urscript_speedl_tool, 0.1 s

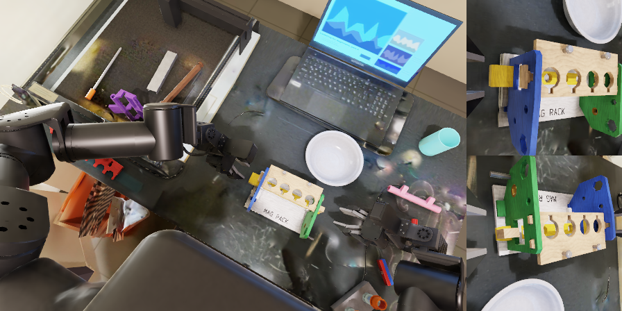R 303 812 53, -59 74 31, 50 3 87, 37. L 24 814 191, 52 82 -24, -41 -1 -91, 32. Camera 899, 0 96 28, 100 0 0

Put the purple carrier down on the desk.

speedl(in_tool([-0.007, -0.005, -0.022, -0.01, -0.06, 0.10]), a=5) # right
rq_move(165) # right
speedl(in_tool([-0.027, 0.006, -0.032, 0.03, 0.02, -0.09]), a=5) # left
rq_move(179) # left
